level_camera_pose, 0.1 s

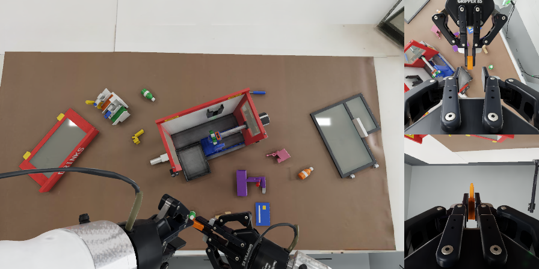R 7 461 -112, -83 40 39, -38 11 -92, 11. L -27 398 -109, 41 91 -6, -38 11 -92, 34. Camera 890, 2 99 14, 100 -2 0
R502615222417540539462511408011 L493600223541591494462511408034

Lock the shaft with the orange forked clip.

R502615222417540539462511408000
